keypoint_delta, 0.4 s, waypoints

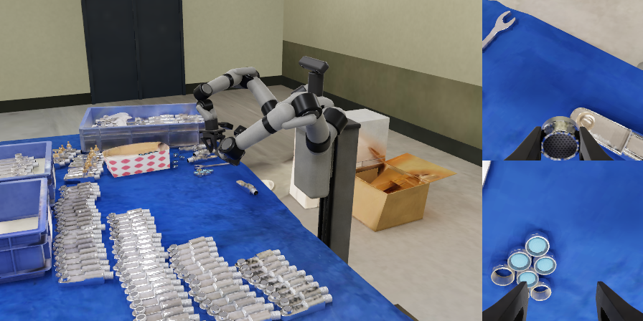R -113 678 1986, 10 99 -13, 72 -17 -68, 41. L -20 650 1802, 26 57 78, 83 29 -48, 22. Camera 780, 0 34 94, 100 0 0

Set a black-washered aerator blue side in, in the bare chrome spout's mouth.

R505515508468494532484514533 L499495535492542454519550454
